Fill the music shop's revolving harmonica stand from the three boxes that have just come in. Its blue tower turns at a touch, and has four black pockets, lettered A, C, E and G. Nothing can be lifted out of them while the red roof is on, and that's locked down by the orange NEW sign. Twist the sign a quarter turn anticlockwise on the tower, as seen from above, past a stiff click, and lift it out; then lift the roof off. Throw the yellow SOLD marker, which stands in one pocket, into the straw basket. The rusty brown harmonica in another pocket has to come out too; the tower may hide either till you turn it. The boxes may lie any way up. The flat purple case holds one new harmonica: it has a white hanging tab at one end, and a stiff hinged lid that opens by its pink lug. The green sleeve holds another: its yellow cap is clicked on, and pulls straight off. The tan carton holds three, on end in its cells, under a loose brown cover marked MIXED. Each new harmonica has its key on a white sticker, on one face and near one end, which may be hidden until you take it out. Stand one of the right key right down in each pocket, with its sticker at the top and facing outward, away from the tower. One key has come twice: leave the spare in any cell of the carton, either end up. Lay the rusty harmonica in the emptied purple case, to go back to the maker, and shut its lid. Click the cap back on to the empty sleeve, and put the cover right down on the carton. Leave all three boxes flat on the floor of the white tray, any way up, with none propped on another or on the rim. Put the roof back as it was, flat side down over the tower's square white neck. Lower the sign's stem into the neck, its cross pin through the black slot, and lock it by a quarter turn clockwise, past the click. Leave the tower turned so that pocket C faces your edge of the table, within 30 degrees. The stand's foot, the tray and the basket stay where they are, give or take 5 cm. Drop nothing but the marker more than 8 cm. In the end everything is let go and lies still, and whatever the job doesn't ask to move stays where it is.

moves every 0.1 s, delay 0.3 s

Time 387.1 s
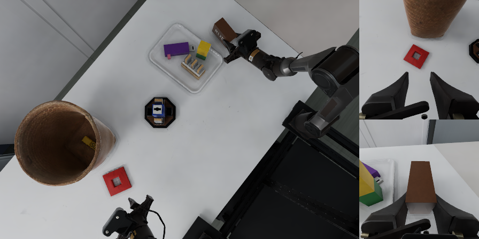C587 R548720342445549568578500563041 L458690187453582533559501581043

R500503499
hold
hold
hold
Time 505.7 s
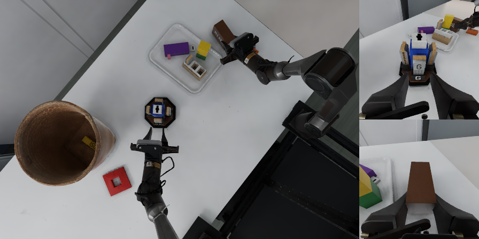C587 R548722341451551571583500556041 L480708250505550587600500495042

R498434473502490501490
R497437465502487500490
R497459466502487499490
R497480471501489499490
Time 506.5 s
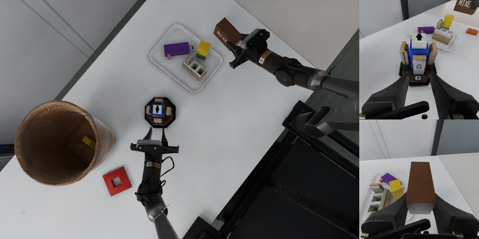C587 R547695328441550563573501568041 L480708250505550587600500495042

R497494488501496501490
R497494489501496501490
R497494489502496502490
R497495491501496502490
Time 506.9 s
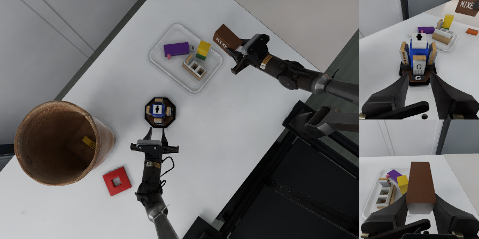C587 R546695324437551559569501572041 L480708250505550587600500495042

R497494494501497502490
R497493497502498502490
R498493498
R498494499
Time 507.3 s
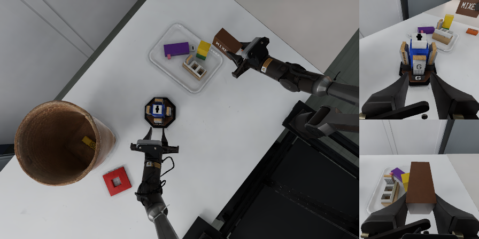C587 R546695321436551557566501575041 L480708250505550587600500495042

R498493499
R498493499
R498493499
R498494499
R498494499
R498493499
R498493499
R498493499
R498494499
R498494499
R498495500
R498495500
R485494493
R472493486501500501490
R462492483
R470494490
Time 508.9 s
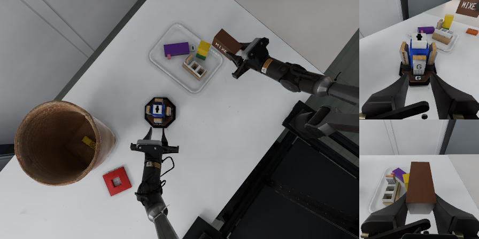C587 R545695320435551556565501576041 L480708250505550587600500495042

R471497490
R470497489500501500490
R469496489
R474495491
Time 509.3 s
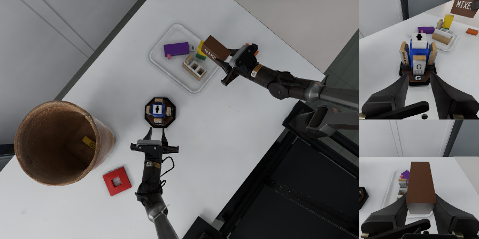C587 R535693314434551555565501576041 L480708250505550587600500495042

R479496493
R486497497
R489501499
R490503499
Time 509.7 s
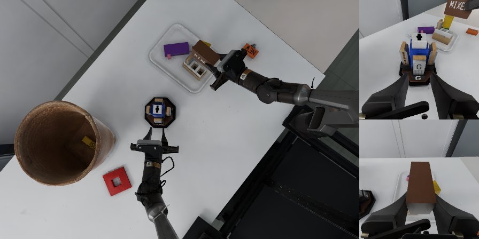C587 R527693310434551555565502576041 L480708250505550587600500495042

R490504499
R490503499
R491503499
R491503499
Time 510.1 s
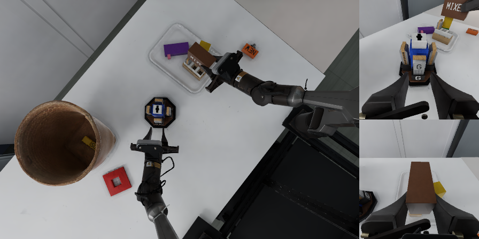C587 R524694308435552555565501576041 L480708250505550587600500495042

R490503499
R492500500
R494498500
R495497501
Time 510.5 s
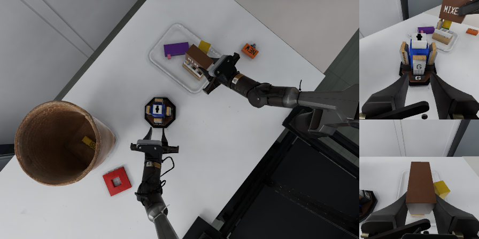C587 R522696307435552556565500576041 L480708250505550587600500495042

R496497501
R496497501
R496497501
R496497502
R496497502
R497497501
R497497501
R497498501
R497498501
R497498502
R497498501
R497498501
R497497501
R497500501
R497502501
R497502501
R497500501
R498500501
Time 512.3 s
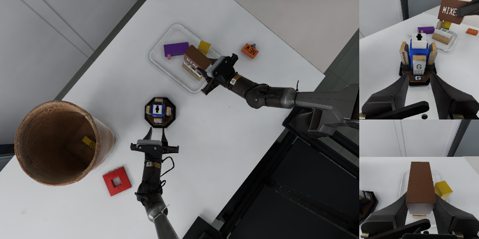C587 R521697307435551556565501576041 L480708250505550587600500495042

R498500501
R498502501
R498504501
R498506501
